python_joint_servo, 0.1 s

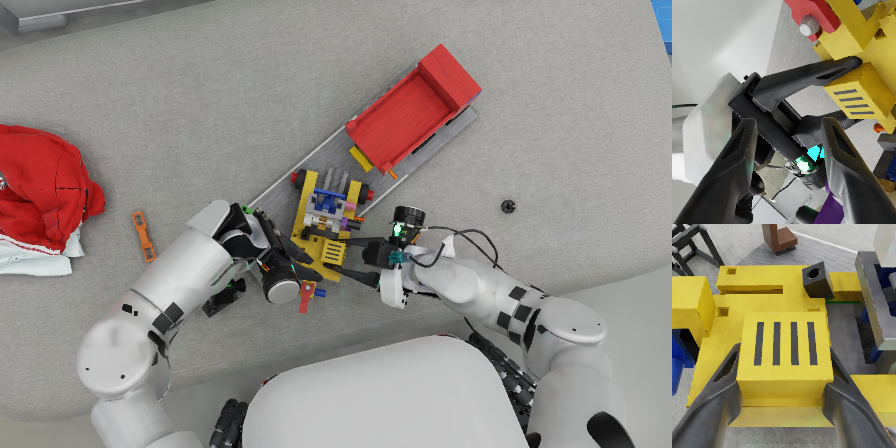R joints -32 -28 65 19 32 16 -13, 249 -9 51, 39 86 -32, 90 -43 -7, 30. L joints -73 28 -86 18 77 29 -64, 236 32 115, -41 -53 -74, 78 21 -59, 30. Camera 204 9 1023, 9 -3 -100, -22 -97 1
right.servo_j([-0.552, -0.483, 1.132, 0.335, 0.554, 0.279, -0.218])
right.gripper.move(0.030)
left.servo_j([-1.275, 0.486, -1.506, 0.308, 1.349, 0.508, -1.123])
left.gripper.move(0.030)

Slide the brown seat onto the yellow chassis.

right.gripper.move(0.000)
left.servo_j([-1.431, 0.455, -1.688, 0.274, 1.547, 0.485, -1.126])
